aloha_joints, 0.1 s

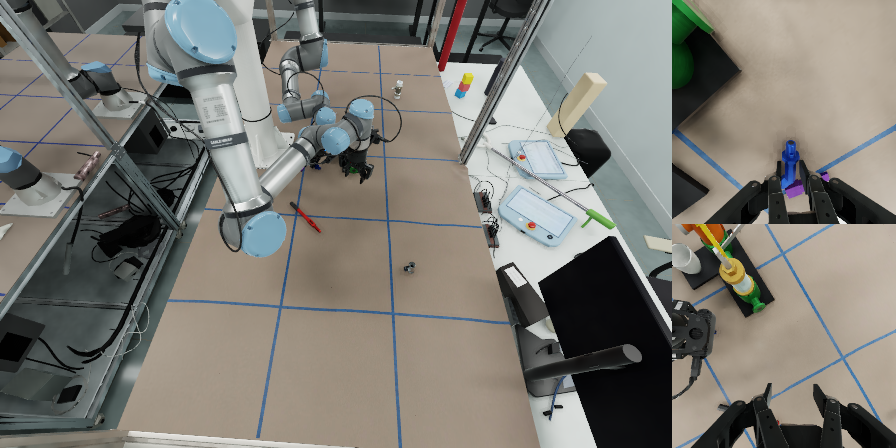R joints 46 -74 115 -98 120 -7, 443 -323 171, 0 0 -100, 86 -51 0, 66. L joints -15 -155 -69 -81 -111 -41, 252 -101 20, -22 15 -97, -59 -81 1, 29. Camera 402 -1118 1009, -2 56 -83, 100 6 1
[-0.263, -2.699, -1.207, -1.413, -1.931, -0.714, 0.33, 0.805, -1.283, 2.015, -1.702, 2.093, -0.121, 0.75]

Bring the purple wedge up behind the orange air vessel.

[-0.263, -2.701, -1.206, -1.409, -1.930, -0.714, 0.30, 0.805, -1.283, 2.015, -1.702, 2.093, -0.121, 0.75]
